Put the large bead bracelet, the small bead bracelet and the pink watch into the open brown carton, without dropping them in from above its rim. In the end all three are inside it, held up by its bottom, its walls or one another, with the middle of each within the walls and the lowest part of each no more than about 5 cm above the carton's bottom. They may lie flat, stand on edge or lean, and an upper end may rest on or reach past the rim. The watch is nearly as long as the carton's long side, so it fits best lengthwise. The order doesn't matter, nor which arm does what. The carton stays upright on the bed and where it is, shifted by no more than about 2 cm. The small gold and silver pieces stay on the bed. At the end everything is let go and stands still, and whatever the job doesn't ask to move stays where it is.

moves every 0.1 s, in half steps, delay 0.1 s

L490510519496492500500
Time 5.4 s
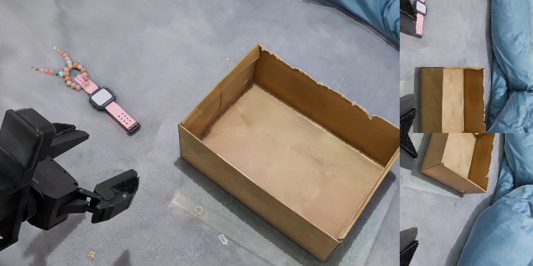C561 R565661272528558576594500465082e528650158 L471658331551556565578502437082e391651241

L481520539489484501500
L477522552487478501500
L478520559487476501500e556518553
L476522560487476501494e522506563
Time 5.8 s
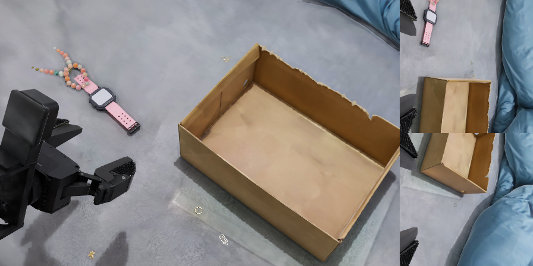C561 R565661272528558576594500465082e528650158 L466663338542562566585499447082e401654245

L473524561486478499494
L475526560486478499493
L475526558487478501495e523498553
L477526557485478502495e523496552
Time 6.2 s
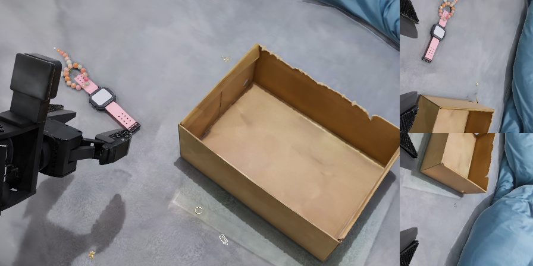C561 R565661272528558576594500465082e528650158 L461669350530569566593495463076e407655257

L477526557485478502500
L480524558486478499500
L477524557486478499500
L477524557486478499495e493484552
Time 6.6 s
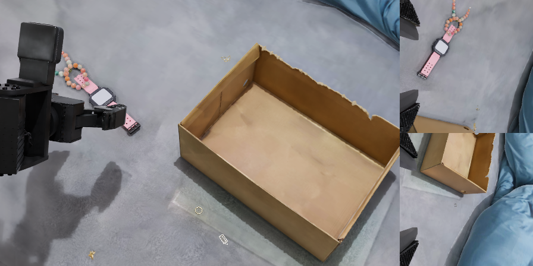C561 R565661272528558576594500465082e528650158 L455675361518577561598493479073e412654267

L477524557487476501500e478478554
L473528554484478504494
L480528553485480502500
L477524557487478501500e492472555
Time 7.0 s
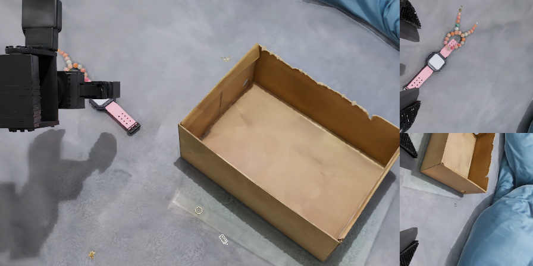C561 R565661272528558576594500465082e528650158 L449681373508583555600493497068e412650277

L474524556485476502500e486468556
L472526555486478503500
L478526554485478502500
L488512535491486500500
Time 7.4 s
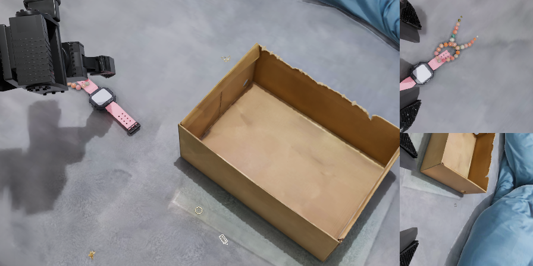C561 R565661272528558576594500465082e528650158 L444687384498589546599495515066e412645288

L488508532494488501500
L483516535492486502500
L485514534491486500500
L494504522496492500500
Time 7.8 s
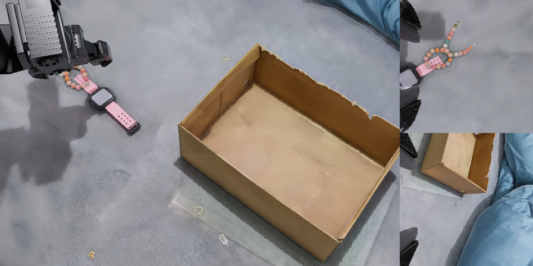C561 R565661272528558576594500465082e528650158 L440691391492592538597497526066e416639295

L494504517497494502500
L492508518496494500500
L490506519496494500500
L491502517497494502500
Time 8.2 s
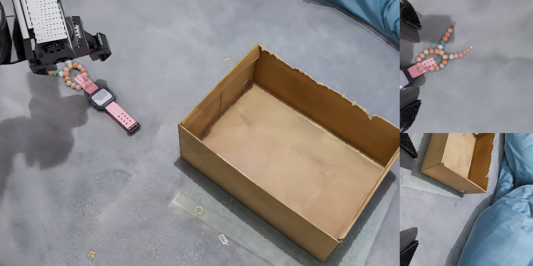C561 R565661272528558576594500465082e528650158 L439693394491593535596498530066e417636299

L495502515498494501500
L496504514497496499500
L494504513497496499500
L494502513498494501500
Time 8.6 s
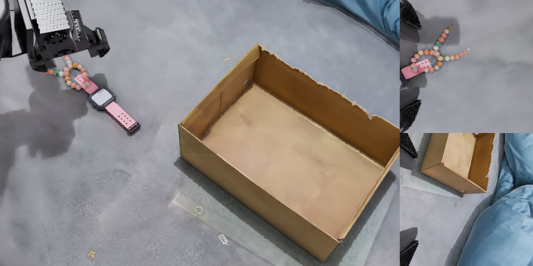C561 R565661272528558576594500465082e528650158 L438694396489594533594499533066e418633302

L496500509
L500500504
hold
hold
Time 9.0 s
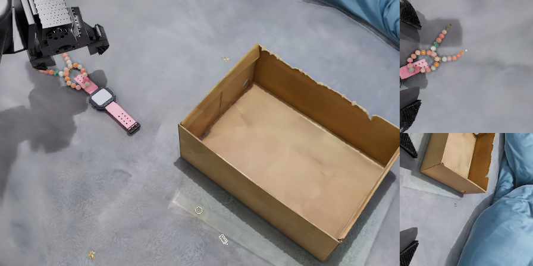C561 R565661272528558576594500465082e528650158 L438694398488594532594500535066e418632304

hold
L496516500
L493534499
L490550494
L490556494
L491544496
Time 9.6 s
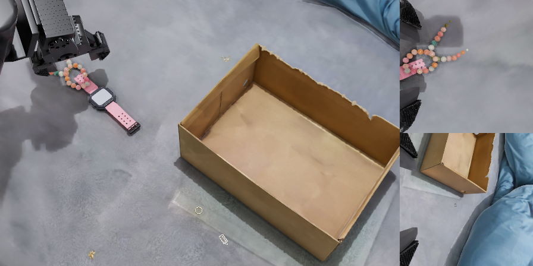C561 R565661272528558576594500465082e528650158 L437701398489594533594499535066e418632303

L494532497
L496528500
L497526502
L497514502498502501468
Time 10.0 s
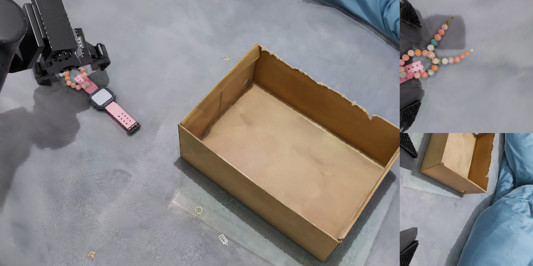C561 R565661272528558576594500465082e528650158 L436708398489594532594499535066e417632303

L498502501500502500468
L498500501500500500469
L500502500500500500483
L499502498500500500488
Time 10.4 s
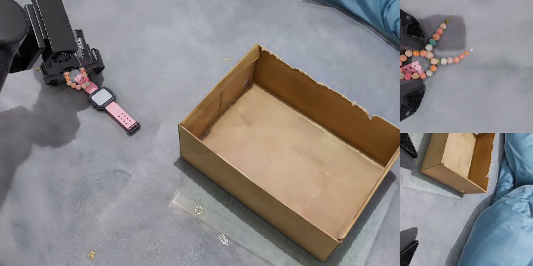C561 R565661272528558576594500465082e528650158 L436709398489594532594500534041e417631304

L499502498500500500488
L499484498500500500488
L501464497
L502444499
L502434499
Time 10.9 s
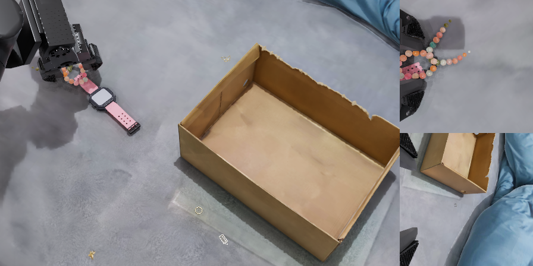C561 R565661272528558576594500465082e528650158 L435704398488594532594500534041e417631304

L503416501
L504400502
L506392506
L506392506e577474518
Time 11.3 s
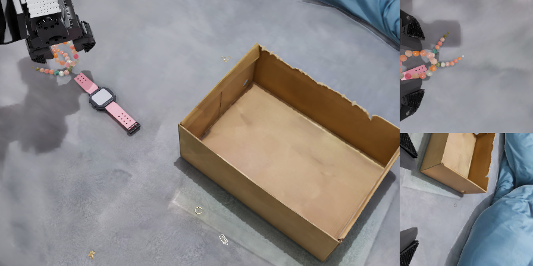C561 R565661272528558576594500465082e528650158 L435686397487594531594501534041e419630305

L507436505e571482512
L518478503501498493490
hold
hold
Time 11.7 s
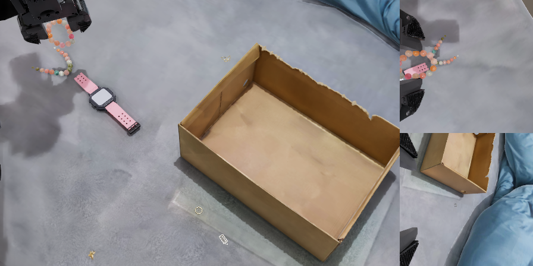C561 R565661272528558576594500465082e528650158 L436675398488594532594500534041e428628306

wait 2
L521496488508506498490
L541492479516510496490
L557496470518512495490
L557496467519514496490
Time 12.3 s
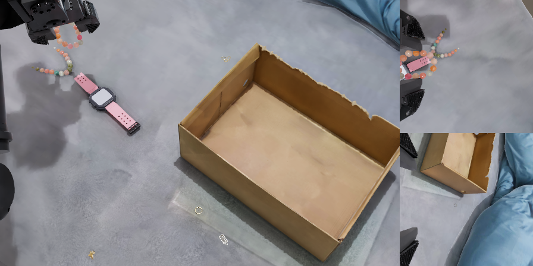C561 R565661272528558576594500465082e528650158 L441673396491591540595496530041e431633302

L562496467519514496490e483552445
L561498465519514496490e468548447
L557502463516514500490
L560502464513514499490
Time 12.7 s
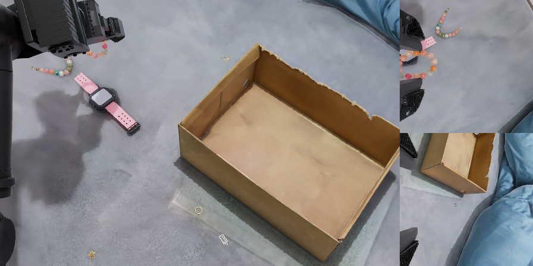C561 R565661272528558576594500465082e528650158 L454672390498585552597489520041e429642292

L563500464506516499490
L560500464500518500490e480506493
L564498466498518501490e473502501
L557502467499518503490
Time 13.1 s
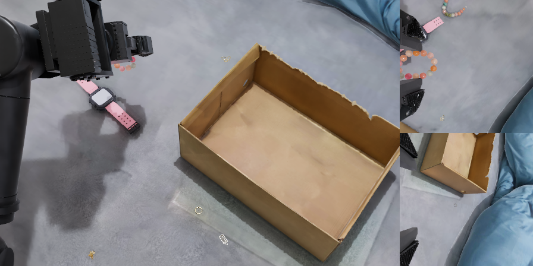C561 R565661272528558576594500465082e528650158 L467671383506583555599488508041e429645287

L563502464498518501490
L563502464498516501490
L566500467500516500490e488496507
L565496468499516498490e477494513
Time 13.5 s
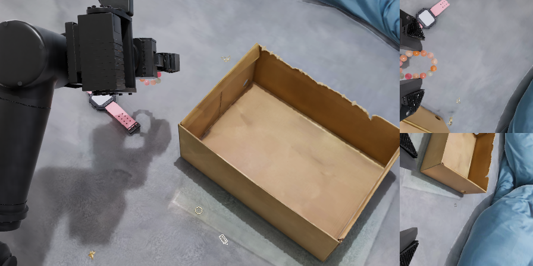C561 R565661272528558576594500465082e528650158 L479671376511584553599488497041e430645287

L557502467499516503490
L561502465498516501490
L565500465497516499490e500492512
L564500466500516500490e494490517
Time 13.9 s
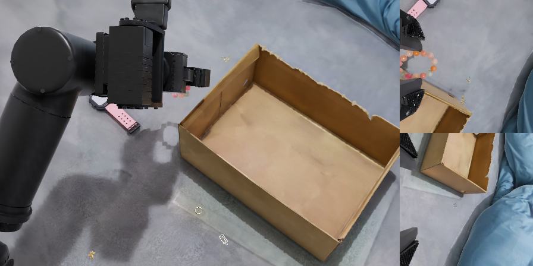C561 R565661272528558576594500465082e528650158 L492671369517584551598488486041e429644288

L560500468501516502490
L564500466498516501490
L566500467497516499490e506486519
L564502466499518498490e498484524
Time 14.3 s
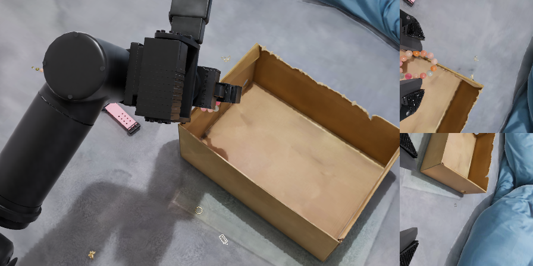C561 R565661272528558576594500465082e528650158 L505671363522585548596488476041e431643291

L558510469500518500490
L560514468498518501490
L560522468497520502490e511480524
L558528469496520505490e510474529
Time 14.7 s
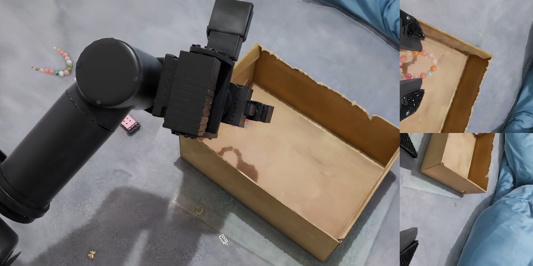C561 R565661272528558576594500465082e528650158 L520674355530585543592487462041e434639295

L543540475493520511490
L543544475489520513490
L536550479489518513490
L532556484489518513490e533458530
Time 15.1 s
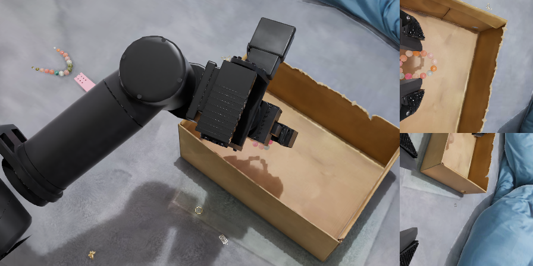C561 R565661272528558576594500465082e528650158 L527682351528590534587491452041e439633299

L521562488489518513490e533452530
L515562494492518514490
L514558492491516512490
L514546492492514509490
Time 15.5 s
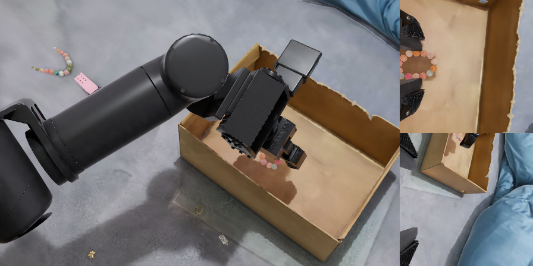C561 R565661272528558576594500465082e528650158 L532696348524594523581494441041e447625303

L510536497494510510490
L504518500497506506490
L506514499
L504520500
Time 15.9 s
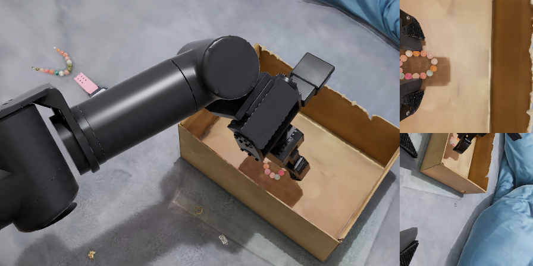C561 R565661272528558576594500465082e528650158 L534702347520596518577495437041e455618304

L506522494
L506516494498502501490e513484502
L505514497e514482504
L500512504
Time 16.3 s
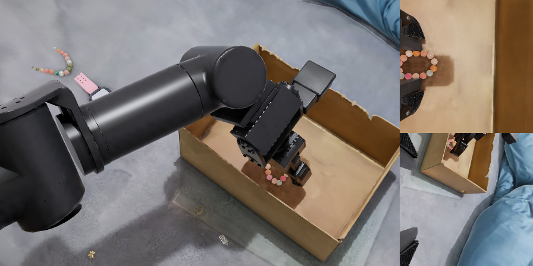C561 R565661272528558576594500465082e528650158 L535706346520597516577495436041e457617303

L502512499
L507512496
L505508497500500500520
L502502499501500502520
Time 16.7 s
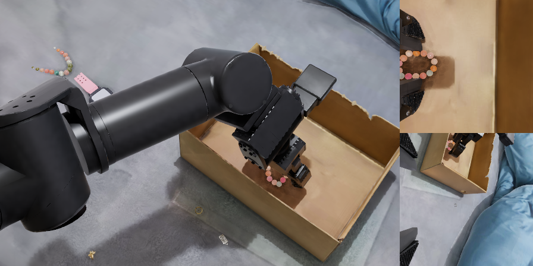C561 R565661272528558576594500465082e528650158 L536709346520597517577495436043e459615303

L500498500500500500516
L500498500500502500507
hold
hold
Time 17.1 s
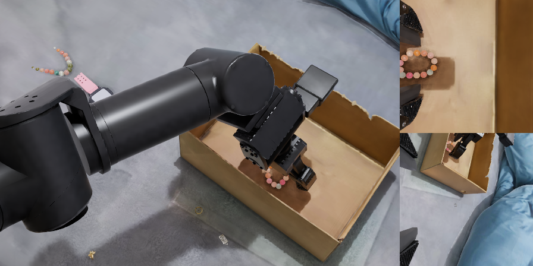C561 R565661272528558576594500465082e528650158 L536708346520597517576496436059e460615303

hold
hold
L492478502
L485454506
L480426514502500496500
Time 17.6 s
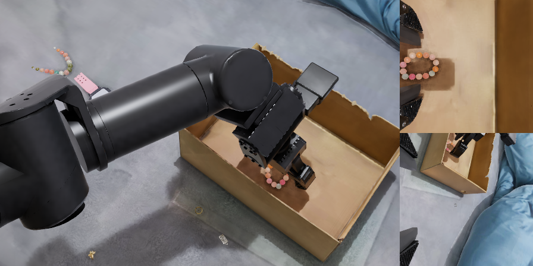C561 R565661272528558576594500465082e528650158 L534703347519597517576497435059e456616305

L475410512505504493500
L469402515507506492500
L464402518507506492500
L456418523507504492500
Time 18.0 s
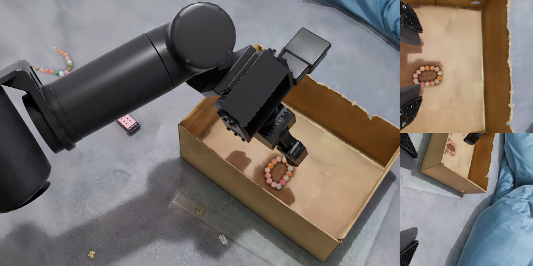C561 R565661272528558576594500465082e528650158 L529686349523595521574497433059e445617309

L445436529507504492500
L440460527505504497500e432486522
L441470529504504500500e441478522
L440480532
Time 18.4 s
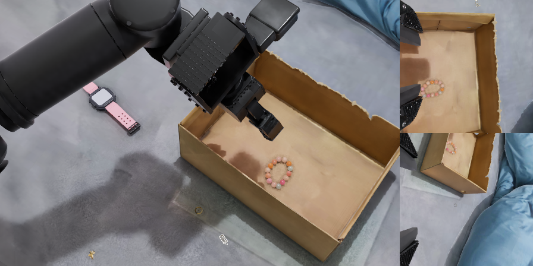C561 R565661272528558576594500465082e528650158 L518674355527593524571497430059e433616313

L439484530503504501500
L437490531503504501495
L438494533503502501495
L435498532503502501494e443476509
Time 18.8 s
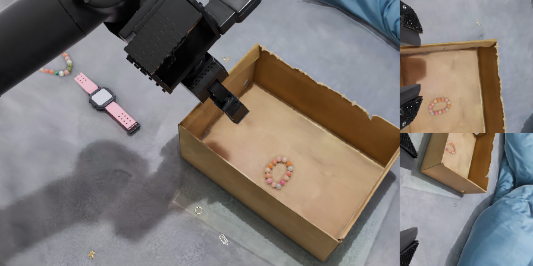C561 R565661272528558576594500465082e528650158 L505672361527593525569499428057e423613316

L434502530503502501496e440472509
L431502537504502502495
L436502534
L437504531503502501495
